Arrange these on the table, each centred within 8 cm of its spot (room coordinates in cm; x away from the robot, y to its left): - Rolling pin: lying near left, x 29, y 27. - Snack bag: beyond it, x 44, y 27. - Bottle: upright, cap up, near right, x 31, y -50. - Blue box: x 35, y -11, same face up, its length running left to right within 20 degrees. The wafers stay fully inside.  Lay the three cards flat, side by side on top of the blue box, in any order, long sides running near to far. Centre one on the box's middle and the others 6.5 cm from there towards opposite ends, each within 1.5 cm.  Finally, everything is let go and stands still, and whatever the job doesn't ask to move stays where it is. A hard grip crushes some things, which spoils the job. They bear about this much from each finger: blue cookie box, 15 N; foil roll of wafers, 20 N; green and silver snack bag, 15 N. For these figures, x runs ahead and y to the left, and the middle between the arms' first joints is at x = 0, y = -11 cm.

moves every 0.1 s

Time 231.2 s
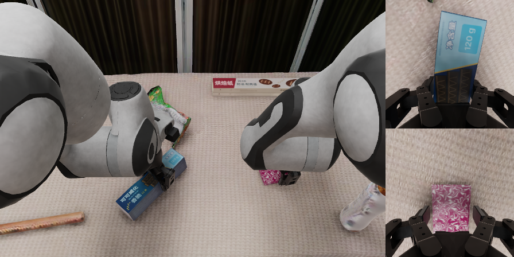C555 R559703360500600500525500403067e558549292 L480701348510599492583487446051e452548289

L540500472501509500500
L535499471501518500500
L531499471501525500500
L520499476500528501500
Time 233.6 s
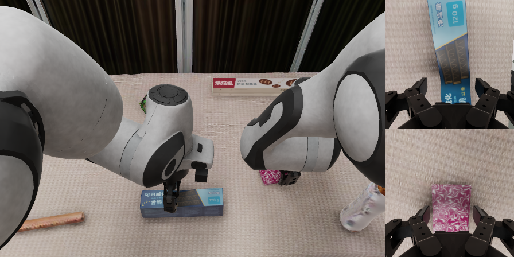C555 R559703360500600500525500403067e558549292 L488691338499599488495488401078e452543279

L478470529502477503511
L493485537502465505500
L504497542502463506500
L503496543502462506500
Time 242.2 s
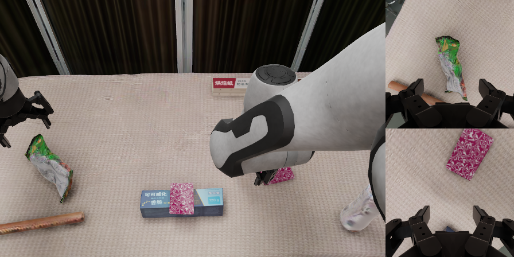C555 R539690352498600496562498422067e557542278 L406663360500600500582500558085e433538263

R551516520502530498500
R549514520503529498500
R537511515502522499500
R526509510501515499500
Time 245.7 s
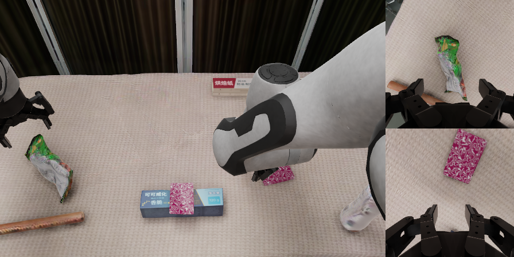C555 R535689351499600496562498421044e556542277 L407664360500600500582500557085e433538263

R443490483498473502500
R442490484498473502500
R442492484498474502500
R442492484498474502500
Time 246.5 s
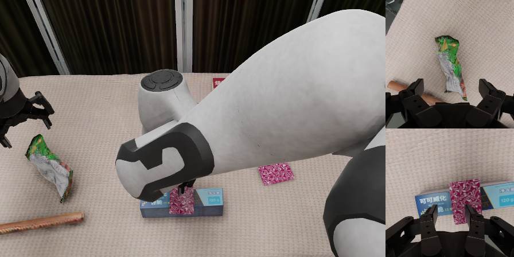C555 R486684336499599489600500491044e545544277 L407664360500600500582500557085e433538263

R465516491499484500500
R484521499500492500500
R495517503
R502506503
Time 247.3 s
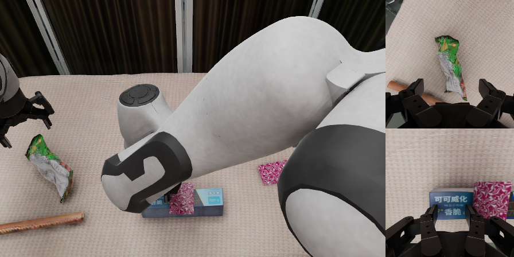C555 R479690334500599488600500501045e541547282 L407664360500600500582500557085e433538263

R507474503500504500523
R531478509501514499520
R551494513502523499511
R564509517502526498500
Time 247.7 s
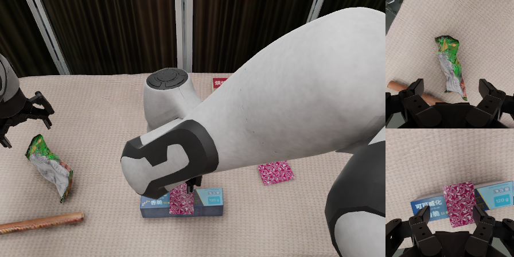C555 R494685339499599489597498476067e547543276 L407664360500600500582500557085e433538263

R559508518503527499500
R554504517503527498500
R557506516502526498500
R559509516502526498500
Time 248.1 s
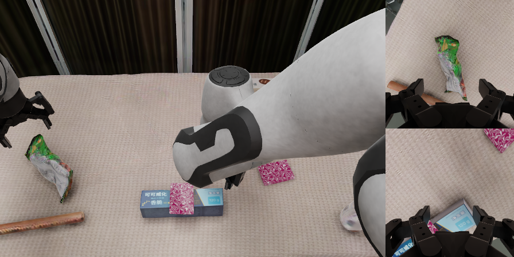C555 R519688347498600493579497439067e553542276 L407664360500600500582500557085e433538263

R558510518503526499500
R556511517503526498500
R556513517502526498500
R555513518502525498500
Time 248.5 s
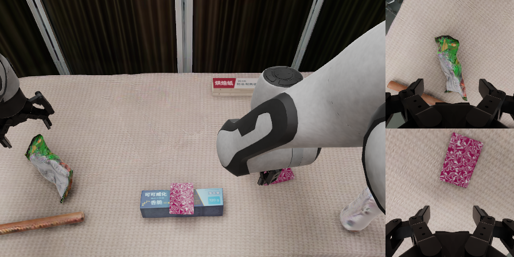C555 R543692354499600497549498413067e557543280 L407664360500600500582500557085e433538263

R554513518502525498500
R540510514502519499500
R527507511501513499500
R510503505501506500500
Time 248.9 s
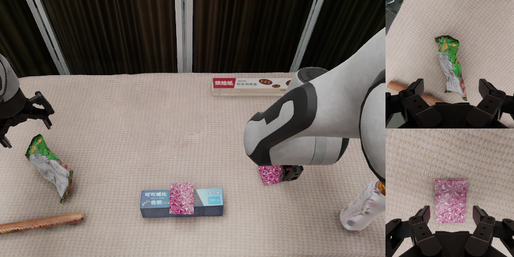C555 R559696359500600500525500403067e560545286 L407664360500600500582500557085e433538263

R503501502
hold
hold
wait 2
R499512500
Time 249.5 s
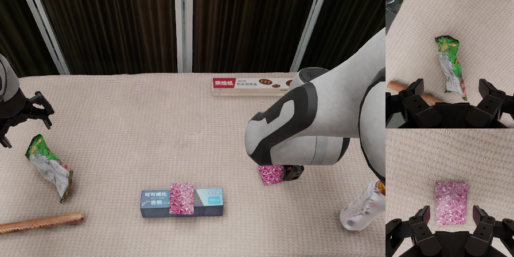C555 R559696359500600500525500403067e560546287 L407664360500600500582500557085e433538263

R499524500
R500525500
R501515502
R500501503
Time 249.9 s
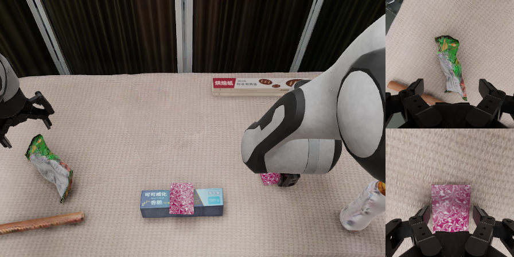C555 R559704359500600500525500403067e559550293 L407664360500600500582500557085e433538263

R500499501
hold
hold
hold
R500500499499500500477
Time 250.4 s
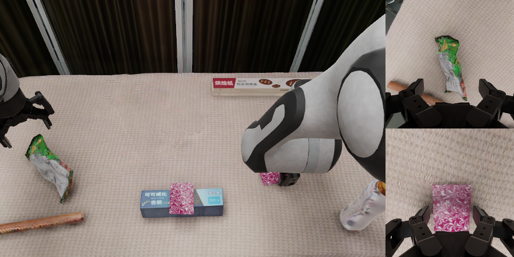C555 R559704359500600500525500403065e559550293 L407664360500600500582500557085e433538263

R500500500500500500477
R500500501500500500480
R500500500500500500489
R499487499500500500490
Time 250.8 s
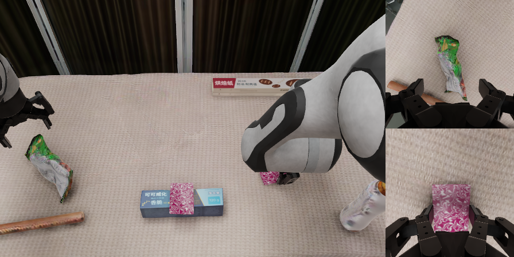C555 R559703359500600500525500403054e559549291 L407664360500600500582500557085e433538263

R498472499500499500490
R478463493499490500490
R459467486498481501490
R443482481498476501490
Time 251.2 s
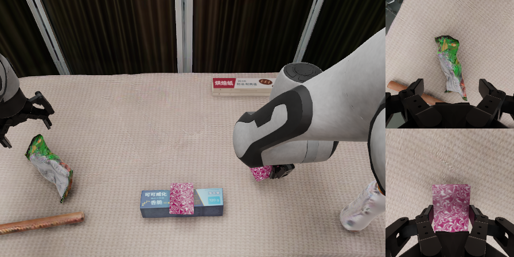C555 R547690356499600498544499410054e559543280 L407664360500600500582500557085e433538263

R443490481498474502490
R445492482497473502490
R443491483497473502490
R441490483498473501490
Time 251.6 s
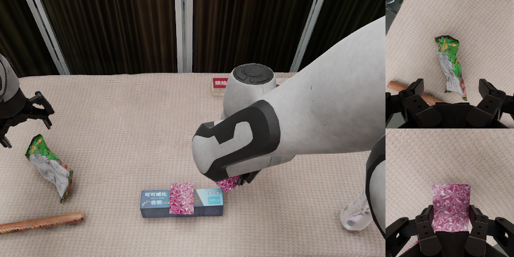C555 R522687348498600494577498436054e554542276 L407664360500600500582500557085e433538263

R441492483498474502490
R443494483498474502490
R443495484497474502490
R442497484497473501490
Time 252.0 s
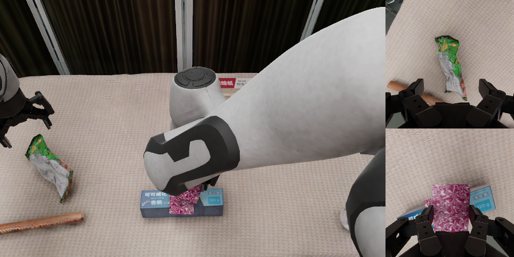C555 R498684339498600491596499472054e549543275 L407664360500600500582500557085e433538263

R441497484497473501490
R453506488498479501490
R465517491498484501490
R485522497499492500490
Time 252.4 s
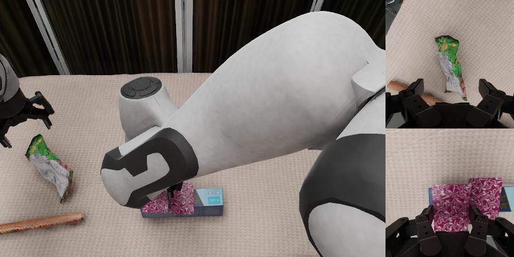C555 R480688334500599487600500501054e543546280 L407664360500600500582500557085e433538263

R495519502
R502507503
R501502501
hold
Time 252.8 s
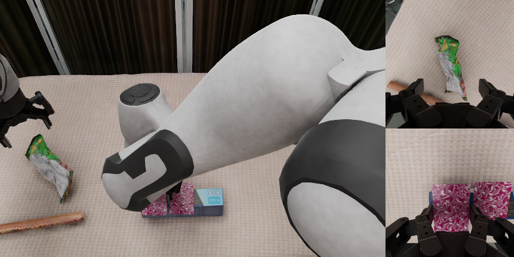C555 R479691334500599487600500501054e541548283 L407664360500600500582500557085e433538263

hold
hold
hold
R500500500501500500514
R500500500501500500510
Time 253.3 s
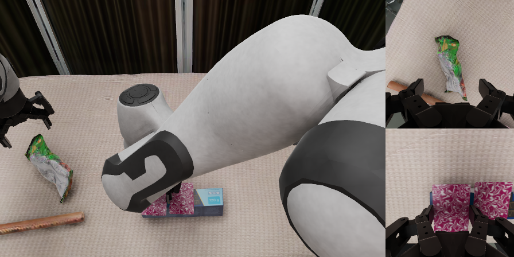C555 R479691334500599488600500501058e541548283 L407664360500600500582500557085e433538263

R501500500500500500510
hold
hold
hold
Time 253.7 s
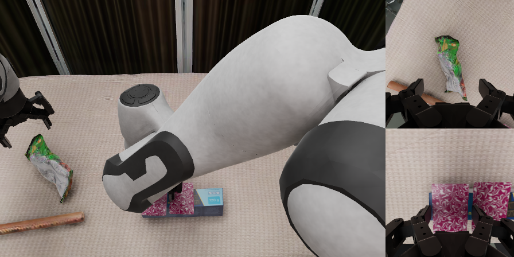C555 R479691334500599488600500501063e541548283 L407664360500600500582500557085e433538263

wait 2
R499501500499499499500
R498502500498499497500
R498502501498500497500
R499501502
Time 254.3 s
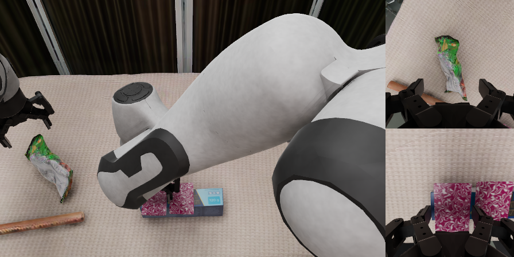C555 R479691334503599485600497502063e540549284 L407664360500600500582500557085e433538263

hold
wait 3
R501501500
hold
hold
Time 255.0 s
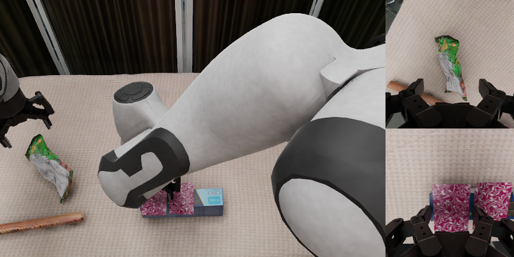C555 R479691334503599485600497502063e540549285 L407664360500600500582500557085e433538263

hold
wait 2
R500500500500500500481
R500500500500500500481
R500500500500500500484
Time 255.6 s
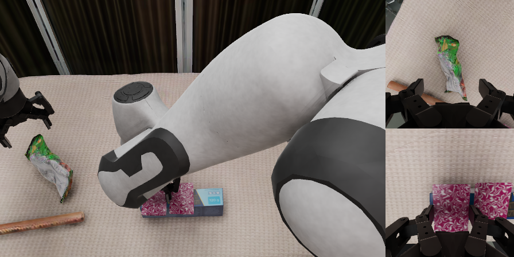C555 R479691334503599485600497502053e540549284 L407664360500600500582500557085e433538263

R500501499500500500491
R500501500500500500490
R500501500500500500490
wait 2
R505489500
R509478500
R532475500501500501490
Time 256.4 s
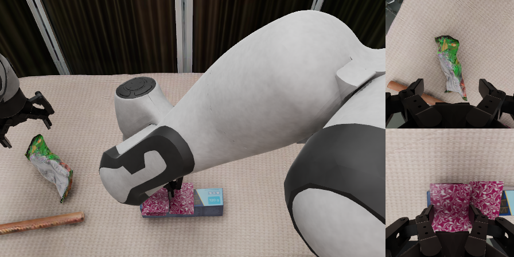C555 R482687335503599486600497502053e542547281 L407664360500600500582500557085e433538263

R551481498
R564493497501500502490
R560494500
R543503500501500502490
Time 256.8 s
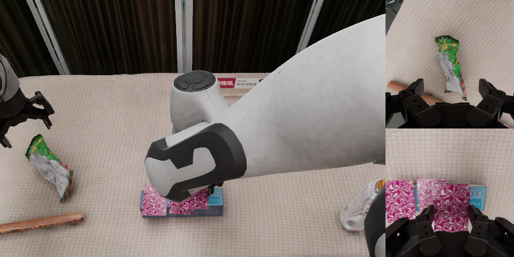C555 R506683335502599487600498502053e551541272 L407664360500600500582500557085e433538263

R532514499
R513520499
R503516500
R497505502
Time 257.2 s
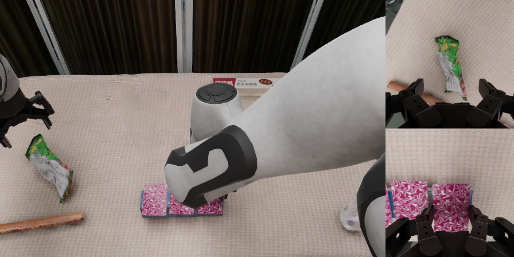C555 R512690334501599487600499502053e552542275 L407664360500600500582500557085e433538263

R498500501
R499498501
hold
hold
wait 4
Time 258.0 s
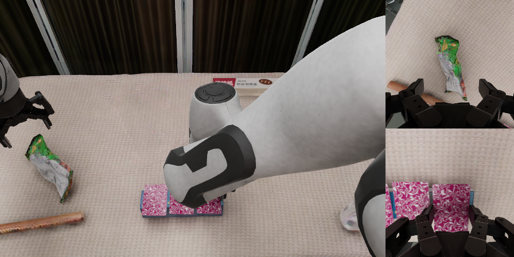C555 R512690335501599488600499502053e551542275 L407664360500600500582500557085e433538263

hold
hold
R500500500500500501514
R500500500500500501513
R500500500500500501513
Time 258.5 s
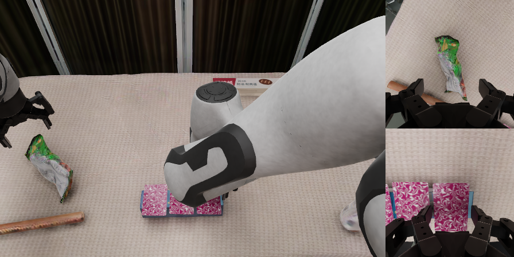C555 R512690335500599487600500502064e552542274 L407664360500600500582500557085e433538263

R500500500500500500505
R497484501501500500500
R493467502
R475450499505500500500
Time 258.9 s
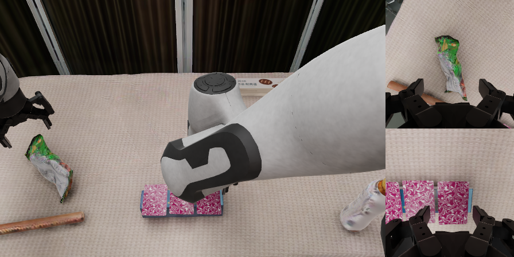C555 R509681336500600490600500502067e553540268 L407664360500600500582500557085e433538263

R459448496508500500500
R460463493508500500500
R475475495505500499500
R493490502
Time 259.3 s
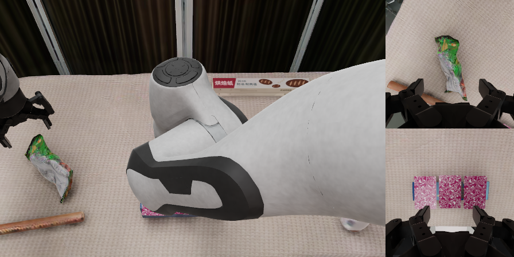C555 R496666334500600500600500502067e555537256 L407664360500600500582500557085e433538263

R498497502
hold
hold
hold
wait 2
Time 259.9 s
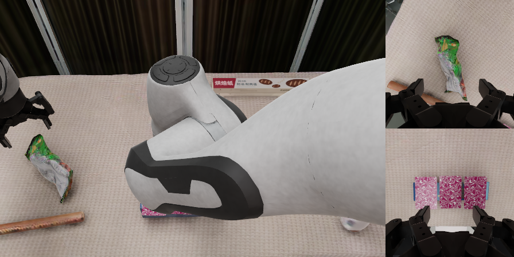C555 R496666334500600500600500502067e555537256 L407664360500600500582500557085e433538263

hold
hold
hold
hold
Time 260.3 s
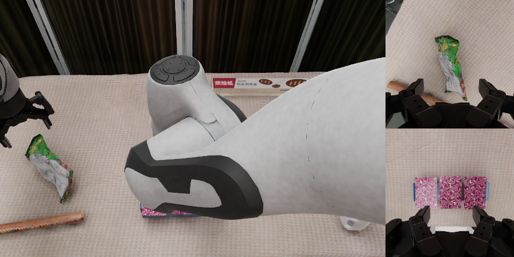C555 R496666334500600500600500502067e555537256 L407664360500600500582500557085e433538263

hold
hold
hold
hold
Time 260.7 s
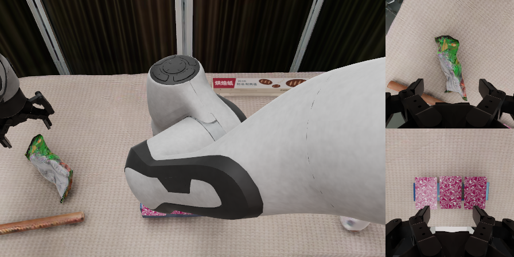C555 R496666334500600500600500502067e555537256 L407664360500600500582500557085e433538263

hold
hold
hold
hold
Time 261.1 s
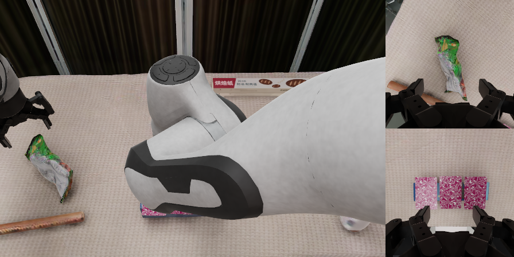C555 R496666334500600500600500502067e555537256 L407664360500600500582500557085e433538263

done
